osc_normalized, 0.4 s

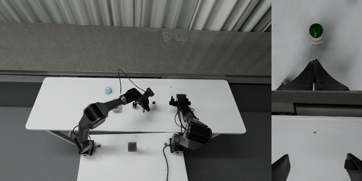R 307 -336 101, 88 -3 -47, -3 -100 0, 69. L 255 -109 105, 16 -38 -91, -88 -47 4, 0. Camera -170 -17 1029, 51 -2 -86, -3 -100 0

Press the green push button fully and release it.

[0.000, 0.000, 0.000, 0.000, 0.000, 0.000, -0.41, -0.004, -0.082, -0.015, 0.009, -0.004, 0.046, 1.00]
